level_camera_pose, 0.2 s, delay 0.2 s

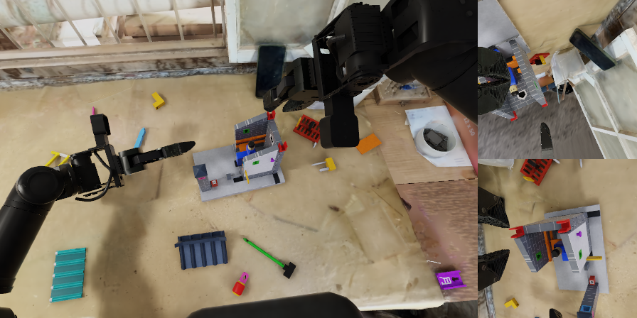R 85 487 338, -28 93 25, -96 -25 -16, 31. L -119 598 300, 94 8 34, 21 -90 -37, 0. Camera 718, 0 91 40, 100 0 0
R521622334472593525404475484031 L470649325594508534521410463000

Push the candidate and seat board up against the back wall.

R521622334472593525404475485031 L486661323597520514523405477000
